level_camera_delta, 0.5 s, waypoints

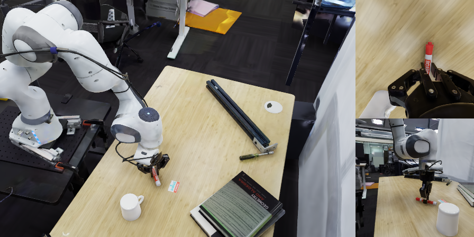R -101 1045 711, 0 100 0, 93 0 37, 22. Camera 1061, 0 71 70, 100 0 0

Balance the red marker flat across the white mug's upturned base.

R496463494500500500478
